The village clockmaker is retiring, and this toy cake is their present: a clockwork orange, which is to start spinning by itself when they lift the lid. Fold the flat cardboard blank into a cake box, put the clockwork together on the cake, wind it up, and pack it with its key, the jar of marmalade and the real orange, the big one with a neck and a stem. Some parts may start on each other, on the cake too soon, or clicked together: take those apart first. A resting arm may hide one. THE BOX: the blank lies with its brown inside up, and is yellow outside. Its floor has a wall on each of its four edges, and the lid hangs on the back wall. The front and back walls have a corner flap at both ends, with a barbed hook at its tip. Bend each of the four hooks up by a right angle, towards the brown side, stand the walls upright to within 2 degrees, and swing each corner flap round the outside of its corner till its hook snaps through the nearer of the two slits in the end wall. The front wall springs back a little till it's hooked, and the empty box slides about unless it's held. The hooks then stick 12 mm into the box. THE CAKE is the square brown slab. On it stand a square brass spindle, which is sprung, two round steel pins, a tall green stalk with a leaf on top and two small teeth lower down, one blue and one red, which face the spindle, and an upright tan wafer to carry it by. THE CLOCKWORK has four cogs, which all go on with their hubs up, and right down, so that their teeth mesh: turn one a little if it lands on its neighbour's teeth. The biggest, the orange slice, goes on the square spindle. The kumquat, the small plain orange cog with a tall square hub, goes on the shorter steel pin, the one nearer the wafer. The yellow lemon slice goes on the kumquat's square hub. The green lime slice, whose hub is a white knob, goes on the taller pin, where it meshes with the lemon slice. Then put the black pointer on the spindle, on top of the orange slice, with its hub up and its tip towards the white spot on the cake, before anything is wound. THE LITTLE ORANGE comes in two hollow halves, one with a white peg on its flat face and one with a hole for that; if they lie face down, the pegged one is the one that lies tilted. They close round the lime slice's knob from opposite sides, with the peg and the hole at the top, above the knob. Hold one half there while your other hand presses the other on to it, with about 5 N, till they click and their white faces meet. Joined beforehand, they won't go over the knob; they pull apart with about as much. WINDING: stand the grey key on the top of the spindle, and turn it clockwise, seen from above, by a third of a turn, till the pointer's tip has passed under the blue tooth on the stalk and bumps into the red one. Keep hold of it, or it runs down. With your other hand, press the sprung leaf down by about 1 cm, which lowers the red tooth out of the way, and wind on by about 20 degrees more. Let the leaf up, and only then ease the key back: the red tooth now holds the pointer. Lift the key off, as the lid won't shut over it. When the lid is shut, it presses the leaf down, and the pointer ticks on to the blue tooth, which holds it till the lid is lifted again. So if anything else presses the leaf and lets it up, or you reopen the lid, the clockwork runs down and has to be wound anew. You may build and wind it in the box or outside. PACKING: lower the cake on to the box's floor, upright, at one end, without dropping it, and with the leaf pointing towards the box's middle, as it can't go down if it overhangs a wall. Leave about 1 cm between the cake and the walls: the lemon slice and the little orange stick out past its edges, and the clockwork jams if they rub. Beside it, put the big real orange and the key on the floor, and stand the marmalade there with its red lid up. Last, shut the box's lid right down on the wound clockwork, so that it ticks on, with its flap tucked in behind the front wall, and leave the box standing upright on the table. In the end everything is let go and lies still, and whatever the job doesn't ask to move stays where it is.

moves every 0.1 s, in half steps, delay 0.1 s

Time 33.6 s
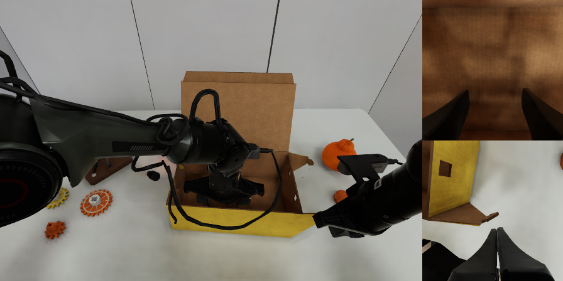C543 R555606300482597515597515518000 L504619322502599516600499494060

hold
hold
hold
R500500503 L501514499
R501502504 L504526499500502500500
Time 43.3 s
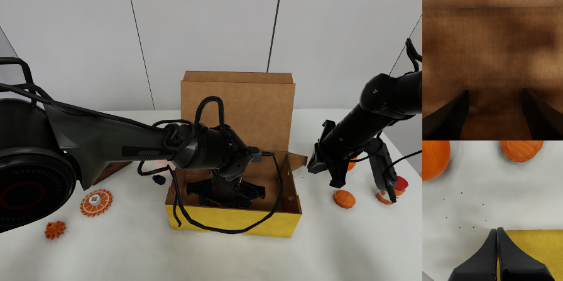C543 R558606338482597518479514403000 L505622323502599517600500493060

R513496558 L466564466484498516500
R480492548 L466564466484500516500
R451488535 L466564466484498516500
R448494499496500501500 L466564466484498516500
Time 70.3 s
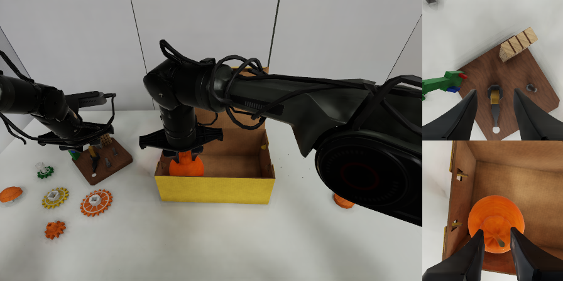C543 R482599338497597525599499514028 L414608359490592539597500525041

R482540496
R484530499
R489526500
R494520500
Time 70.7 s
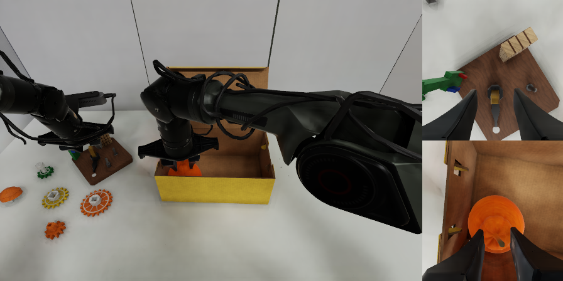C543 R480604338497597524599500514028 L414608359490592539597500525041

R497516500
R499512499497500500514
R499510499499500501515
R499510499499500501512
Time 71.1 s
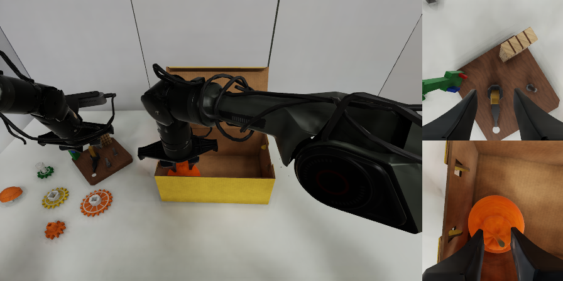C543 R480605338497597524599500514040 L414608359490592539597500525041

R499510499
R500510497
R500510497
R500510497
R500510497
R500510497
R500510497
R501510499
R503510497
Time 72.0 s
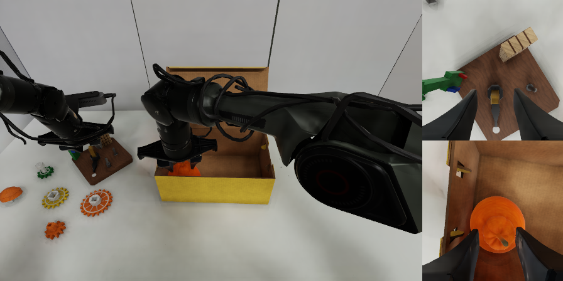C543 R479605338496597525599500514041 L414608359490592539597500525041

R503508497
R503508497
R501506499
R501506499
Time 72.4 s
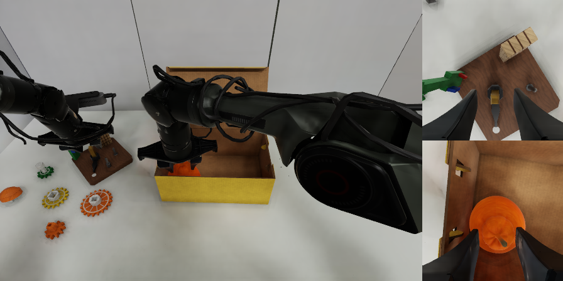C543 R479605338496597525599501514041 L414608359490592539597500525041

R501506499
R501506499
R501506499
R501504499
R501504499
R501504499
R503504500
R503504500
R503504500
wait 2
R501470499
R503434497503500503500
R528420497504502501500
R554414494
R592432493504502496509
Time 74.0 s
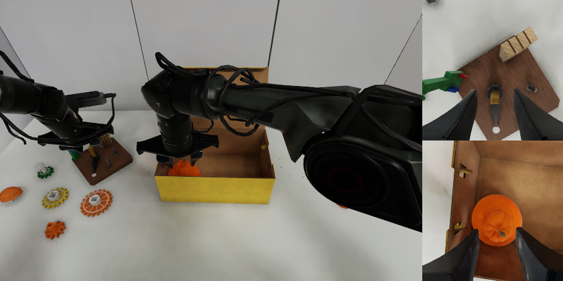C543 R482597337494597525599502513041 L414608359490592539597500525041

R623458493503504492509
R639472494506506494512
R640476498510506496507
R639474500514508500509
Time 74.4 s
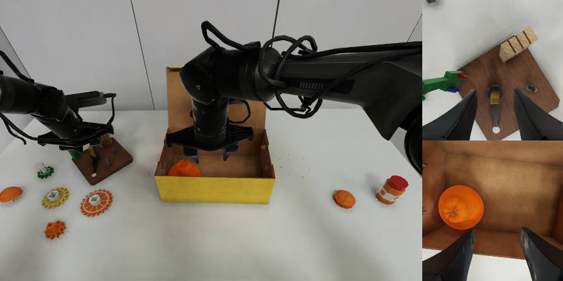C543 R503593334499597525600499509056 L414608359490592539597500525041

R636472500516508501506
R636476500517510503500
R636480500518512501500
R637486501517514500500
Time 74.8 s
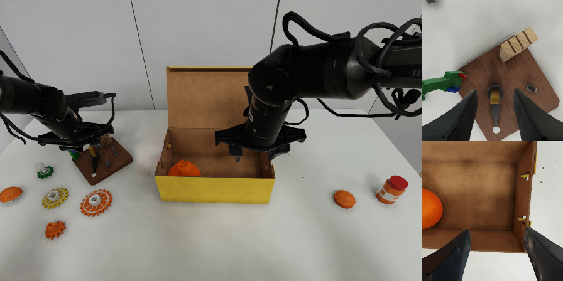C543 R526590333500595531600500500061 L414608359490592539597500525041

R639490500517516500500
R637494498518518499500
R637498498518520499500
R637502498517522497500
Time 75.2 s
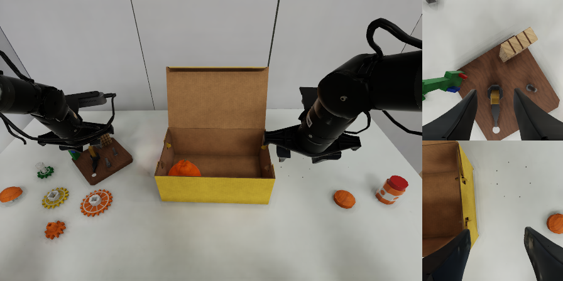C543 R549591331504593537599501488061 L414608359490592539597500525041

R637506498516524496500
R636510497514526494500
R636514497511528494500
R636514497510528493500
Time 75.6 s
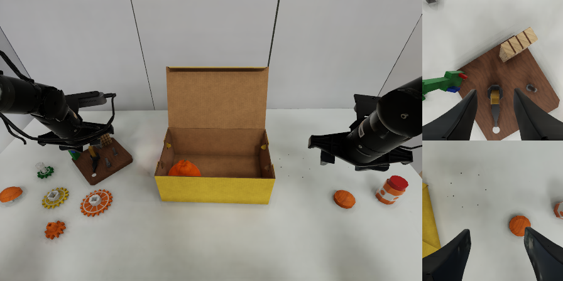C543 R571594330512590541595501470061 L414608359490592539597500525041

R636516497510528493500
R630516497510526493500
R624518497507524493500
R600518496504518493500
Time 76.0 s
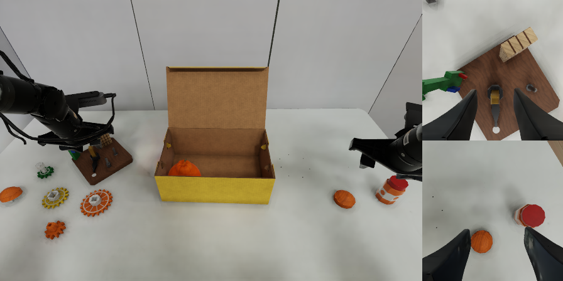C543 R593597329521588542588502453061 L414608359490592539597500525041

R581516496503514494500
R547508499501506496500
R524504501
R508500503
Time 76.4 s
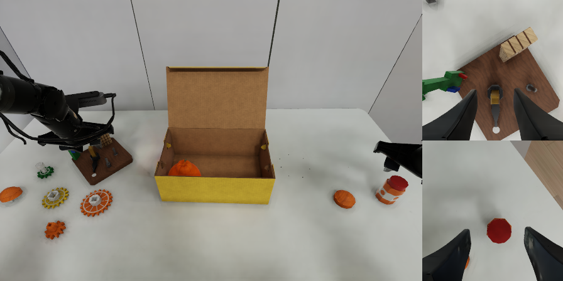C543 R603599328526587542584501446061 L414608359490592539597500525041

R504500504
R503498503
R503498503
R503498503
R503498503
R503498503
R501498504
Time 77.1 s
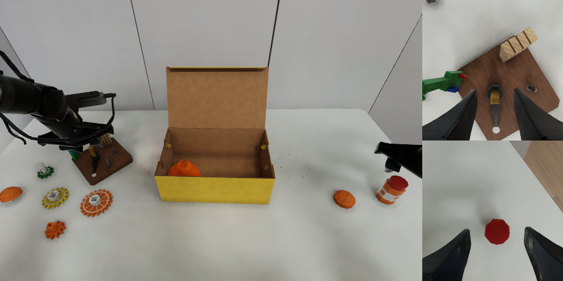C543 R603600328526587542585500447061 L414608359490592539597500525041

hold
hold
hold
R501498504
hold
R500498503
R501496501
R501496501
R501496501
R500496503
R501496501
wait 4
R503514503
R501530504
R503544503
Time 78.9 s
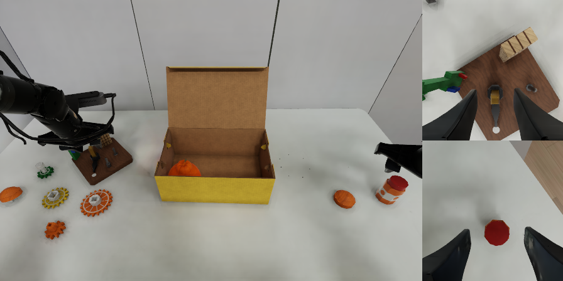C543 R603601329526587543586500448061 L414608359490592539597500525041

R500554497
R500550494
R499544496
R499530496
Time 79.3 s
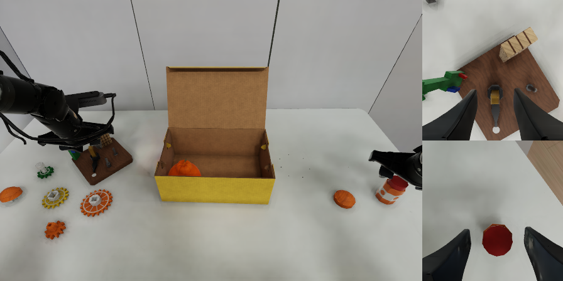C543 R604607330526586543586499448061 L414608359490592539597500525041

R499520493
R497512492497502500460
R496510490497502500460
R496510490499502501460
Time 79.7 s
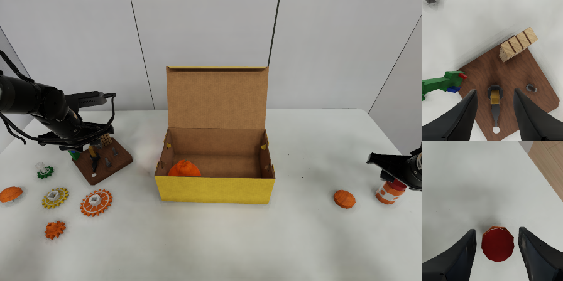C543 R604608330527586544585499448035 L414608359490592539597500525041

R497512489497502503466
R494512489496502501466
R494512489496500501466
R490488490497502500490
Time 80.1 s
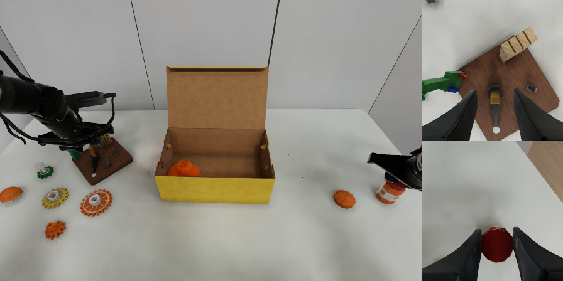C543 R605608330527586544585500448035 L414608359490592539597500525041

R487464490500500497490
R462450496501492496490
R436444504503482494490
R404440514503470494490
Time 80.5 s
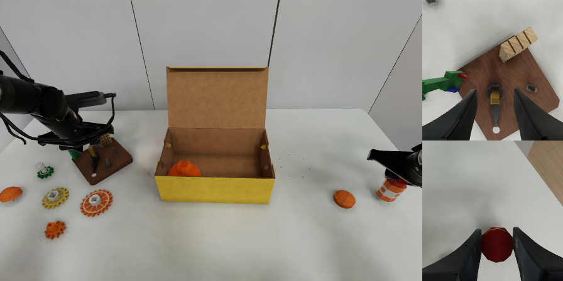C543 R600603330527585546587499451035 L414608359490592539597500525041

R385438519504464493490
R376434523506460494490
R374432524507460496490
R373432523506462497490
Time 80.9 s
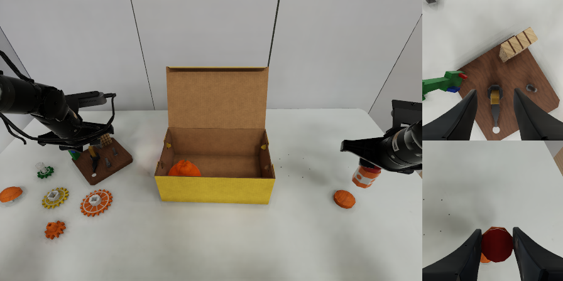C543 R580593335518583553596497472035 L414608359490592539597500525041

R373432523504462499490
R371436521501464499490
R369440521501464499490
R366450521499464499490
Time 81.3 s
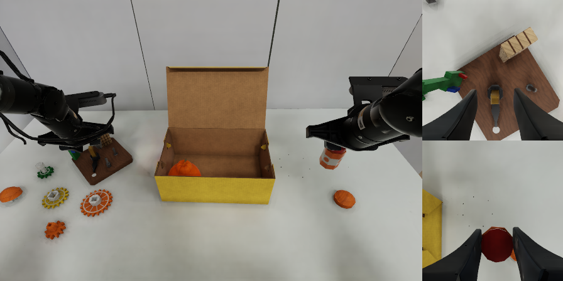C543 R562584339508581558600496491035 L414608359490592539597500525041

R364462520496466499490
R361472520493468499490
R361478520490468499490
R361484520490470499490
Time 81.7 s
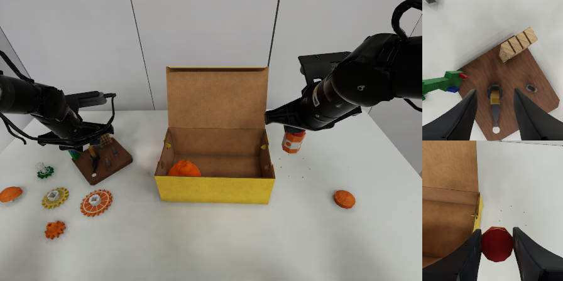C543 R536577345495582557599496514035 L414608359490592539597500525041

R361490520489472497490
R360498519489474497490
R360504519489474497490
R361508517490474499490
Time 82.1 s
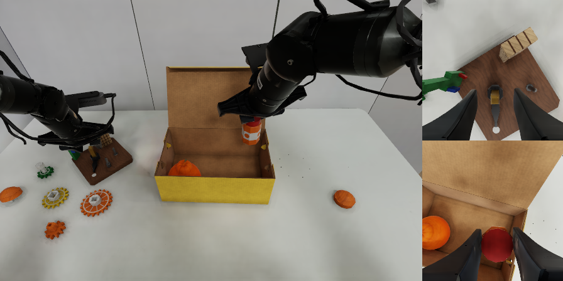C543 R513576350487585552596496529035 L414608359490591539597500525041

R361510517490476499490
R366510516492478500490
R370508514494478503490
R395506509496482504490
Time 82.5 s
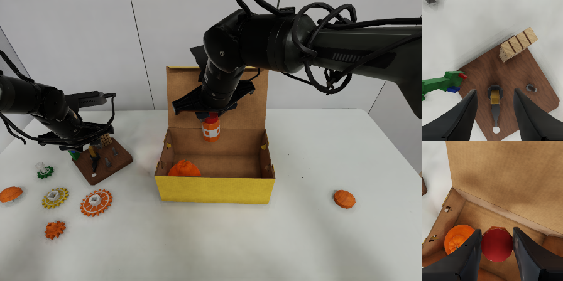C543 R491578355481586547591498542035 L414608359490591539597500525041

R415502506497486503490
R451498499497492503490
R476496493
R491496492
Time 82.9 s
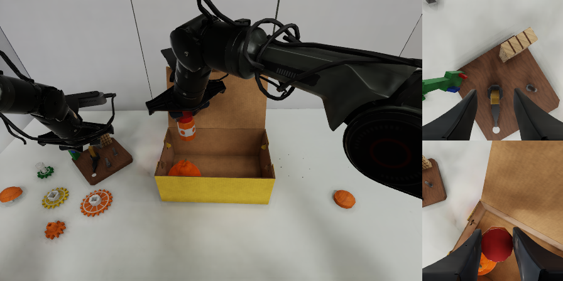C543 R481580356477586545588500547035 L414608359490591539597500525041

R494494492
R494494492
R496494493
R496494493
R496494493
R496494493
R496496493
R496496493
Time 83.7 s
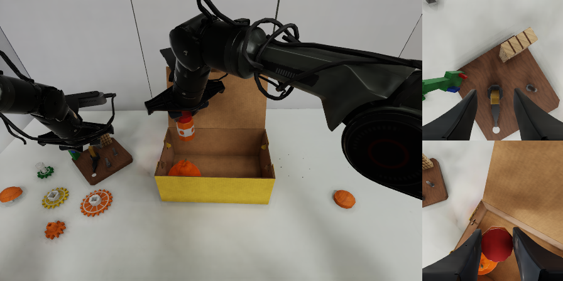C543 R481579356476586544588500547035 L414608359490591539597500525041

R496496493
R497496494
R496496496
R496496496
R496496496
R497498494
R497498494
R499498496
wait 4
R497508500
R496518504
R494538506
R493558510
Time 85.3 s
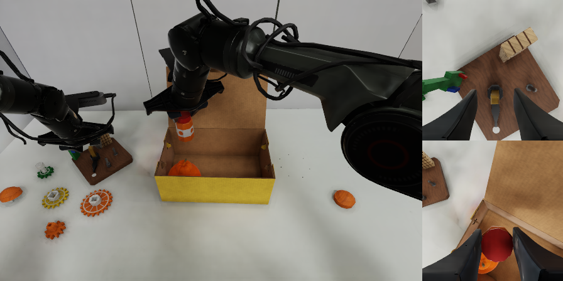C543 R480580356476587544588500547035 L414608359490591539597500525041

R494574508
R496578510
R499578510
R500576511
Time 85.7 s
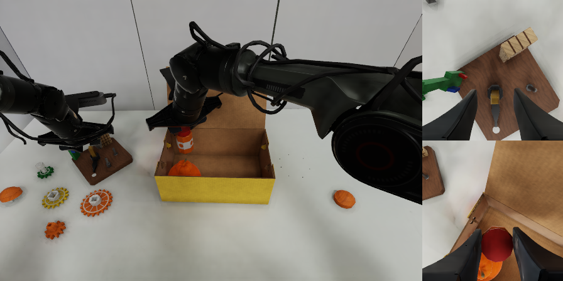C543 R479592355476587543588500548035 L414608359490591539597500525041

R501570513
R501564513
R503554511
R503552506
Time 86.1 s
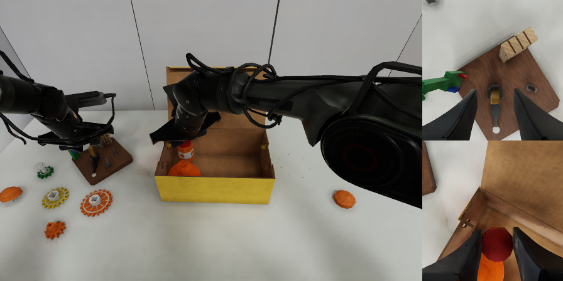C543 R479601356475586544588500548035 L414608359490591539597500525041

R504544504
R506536503
R504524504
R506516506
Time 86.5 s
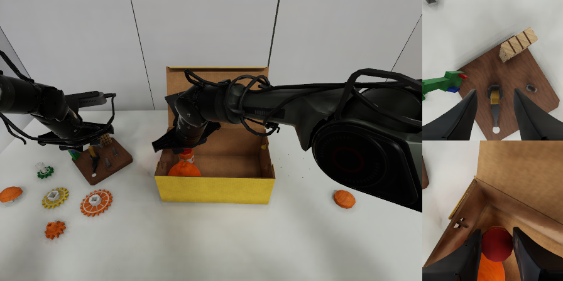C543 R479606356476587544588500548035 L414608359490591539597500525041

R506510506501502499514
R506508506501502499511
R506508506501502499509
R504508504
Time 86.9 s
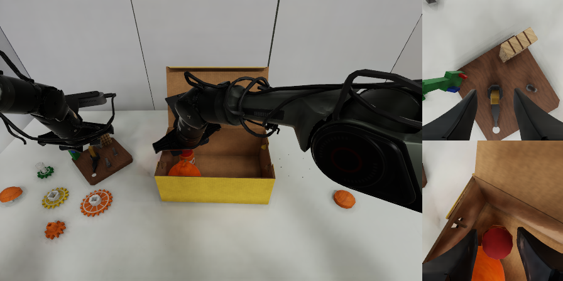C543 R479606356476587544588500548045 L414608359490591539597500525041

R504508504
R504508504
R504508504
R504508504
R503508503
R503508503
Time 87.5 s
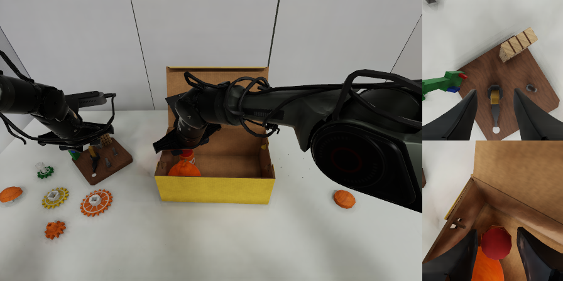C543 R479606356477587544588500547045 L414608359490591539597500525041

R501508501
R501506501
R501504501
R501504501
R501504501
hold
R501504501
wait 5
R507466496 L500530500499498499500
R513430490 L500558500
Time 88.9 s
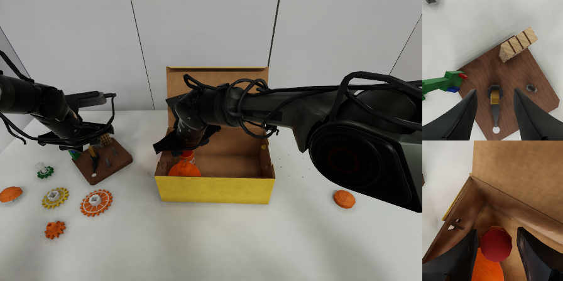C543 R479607357477587544588499547045 L414608359490591539597500525041

R534412477493502504500 L501564499
R552404467486502509500 L499560493
R585424452470506518492 L500538492
R612450439456510524492 L500522494
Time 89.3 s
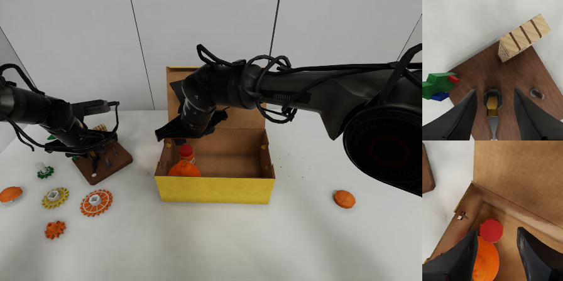C543 R486593353473587541589506545041 L415615360490591539597499526041

R627464432451516535493 L500514494497498500460
R629466430451520541500 L499514493497498500460
R626462442458528551500 L500494492497498500473
R624456455466532557500 L500474492497498500481
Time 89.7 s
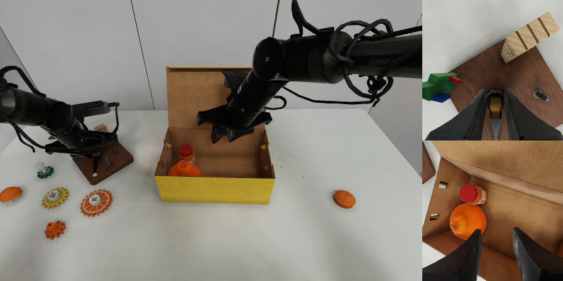C543 R508588344459589522590535527035 L414615360490591540596499526020

R623454473477542562500 L499458490497500500481
R623450487486546565500 L497444492497500500481
R616450500496552564500 L499440493
R610448508503552562500 L501442493
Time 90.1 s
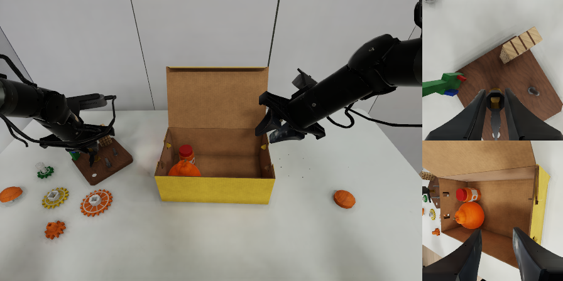C543 R532582343440574530577564495035 L414607360490591540596499526020

R586454507507544552500 L516450487
R565458506511536542500 L528456483
R533466501510520527500 L557474474496508499490
R506474497509506517500 L576488469496514499490
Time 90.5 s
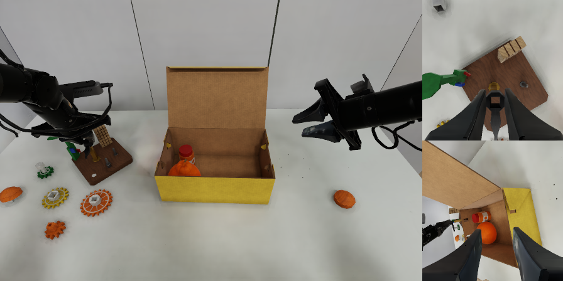C543 R546578345436559549557579479035 L417599358490591540597499525021

R492478494506496508500 L599524460497522500490
R487482493506494506500 L610556452494526500490
R487482493504494504500 L600578456497526500490
R487484493504494504500 L586584467500524500490
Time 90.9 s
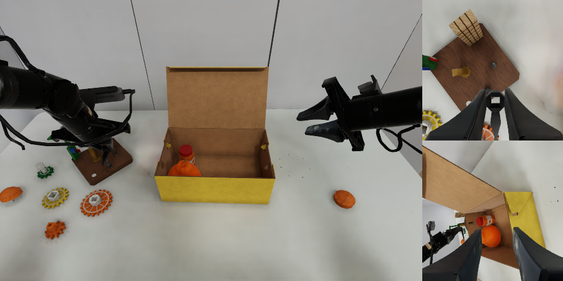C543 R546578345435558549556580480035 L433603352496592540599499512021

R487484493504494504500 L564578476500518500490
R487484493504494504500 L548568480500514500490
R487484493504494504500 L534556486499510501490
R489484494504494504500 L524550487499508501490
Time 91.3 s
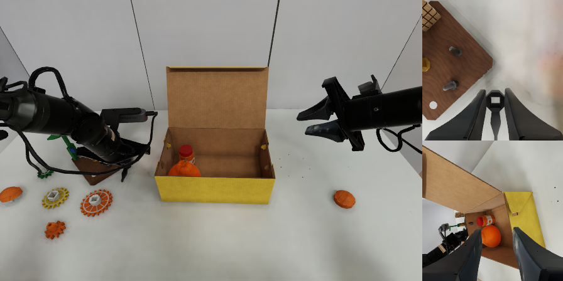C543 R546577345435557549556581480035 L441613349499591541600499503021

R489486494503496506500 L516548490
R493490496 L510548490
R494492497 L506538492
R496494499 L504526490
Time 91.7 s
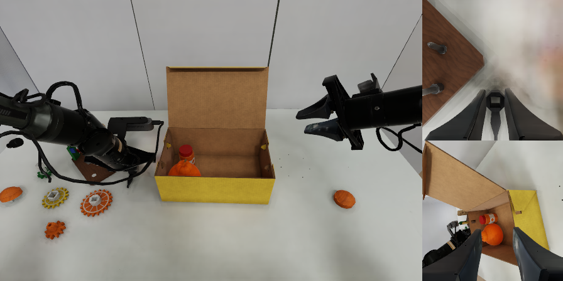C543 R545576345433556549555581482035 L443619349500591541600500501021

R497496497 L504516490
R497496497 L504514490
R497496497 L504514490
R497496497 L504514490
R497496497 L504514490
R496496499 L504514490
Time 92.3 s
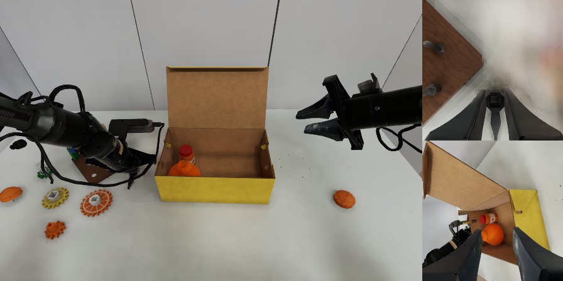C543 R545576345433556549555582482035 L443619349500591542600500501021

L503514489
L504512490
L503510492
L503510492
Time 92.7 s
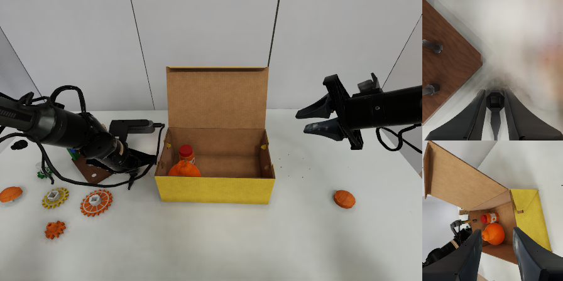C543 R545576345433555549554582482035 L443620349500591541600500501021

L503510492
L503510492
L501510493
L501510493
L501506493497500497519
L501504493497498497519
L500504494497500500515
hold
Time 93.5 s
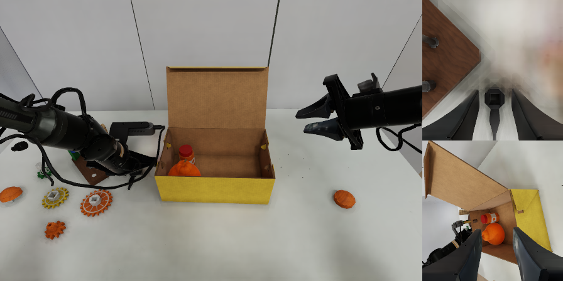C543 R545576345433555549554582482035 L443621348500592540600499501038

L497474500
L494452500503500503500
L480444483497480500508
L467444468493462496508
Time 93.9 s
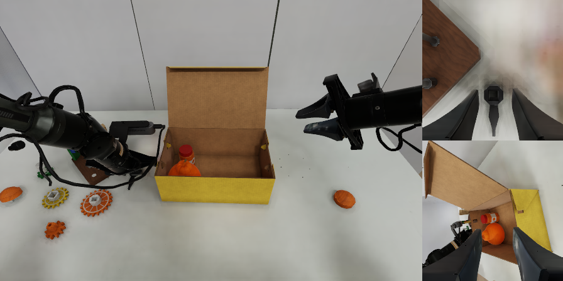C543 R545576345433555549554582482035 L443617347500592540600500502041

L452458446486438492509
L442468434483422489506
L435472427484412490500
L433472425486408492500
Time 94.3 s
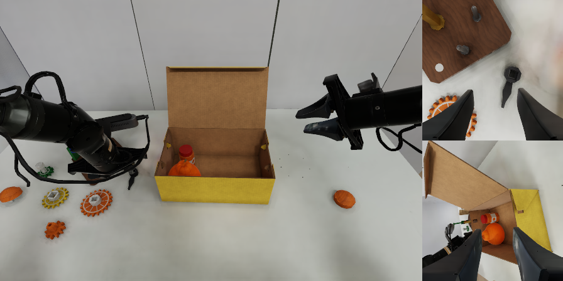C543 R545576345433555549554582482035 L437612338491595531593497538050

L433476428487410496500
L436480431489414497500
L452500449492438500500
L467520468494460500500
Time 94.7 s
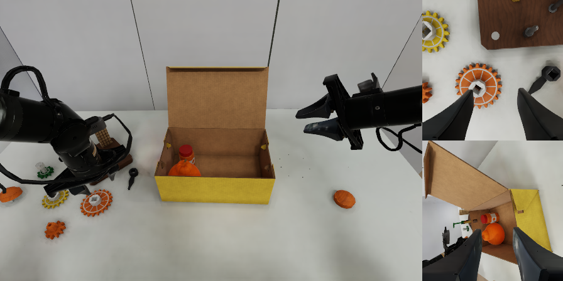C543 R545576345433555549554582482035 L429610328481596520567498574050

L480518483497480500500
L486508494499492501500
L489498503
L490496504
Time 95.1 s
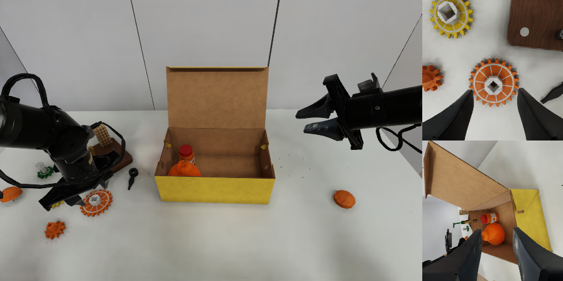C543 R545576345433555549554582482035 L427613325480597516561499579050

L490496504
L490496504
L492496503
L490496501
L492496503
L493496501
L493496501
L494496503
L494496503
L494496503
L494496503
L493496501
L496496501
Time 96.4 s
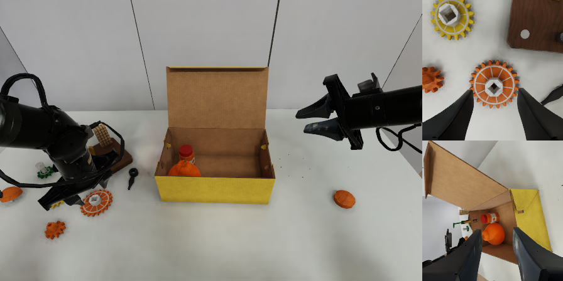C543 R545576345433555549554582482035 L426613325479596517561499579050

L497496503
L499496501
L499496501
L499496501
L499496501
L499496501
L499496501
L500496503
L497526503
L497552503501498499500
L497558500
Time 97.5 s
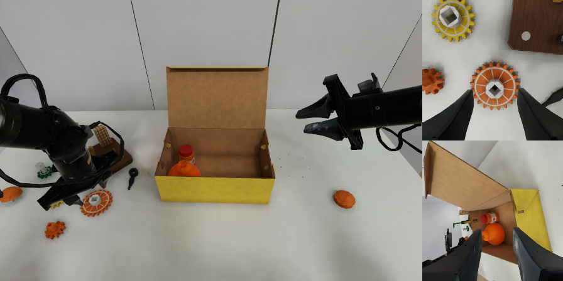C543 R545576345433555549554582482035 L426615326479596517561499579050

L499550499
L499528499
L500514497
L500508497499498499460
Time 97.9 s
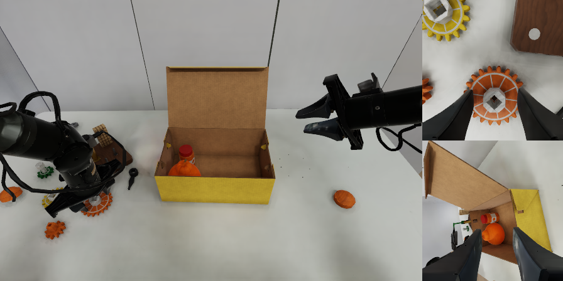C543 R545576345433555549554582482035 L426620326479596517560499580050

L500506494497498500460
L500506494497500500464
L500506494497500500478
L501506496499500499478
